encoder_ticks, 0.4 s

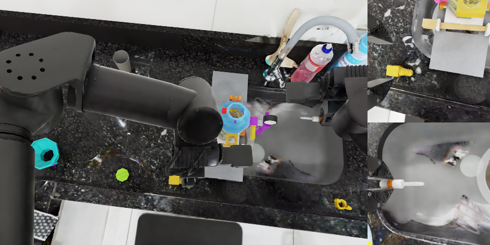R joints -45 -46 58 -92 45 38 94, 469 -338 112, 0 -25 -97, 100 1 -1, 13. L joints -88 19 -108 -107 118 74 41, 274 57 116, 2 9 -100, -99 -15 -3, 58. Camera 160 48 884, 31 4 -95, 12 -99 0
1533,1528,2704,999,2564,2476,3118,13,1044,2262,823,826,3391,2892,2517,58

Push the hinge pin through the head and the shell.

1473,1582,2769,980,2600,2550,3180,0,1050,2185,744,869,3400,2902,2526,59
